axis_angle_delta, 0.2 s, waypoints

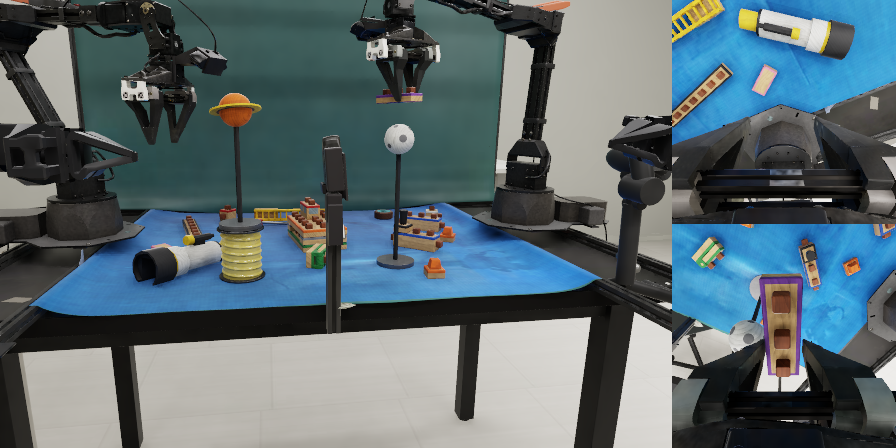R -86 -156 317, 0 -2 -100, 49 -87 1, 31. L -84 290 239, -1 1 -100, -91 42 2, 56. Camera -979 107 274, 96 -14 -22, -15 -99 0

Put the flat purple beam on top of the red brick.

right position: 1.5 2.3 -0.2; rotation: 0.26 0.10 -0.96 4.1; gripper: 1.9
left position: 0.0 0.0 0.0; gripper: 5.6
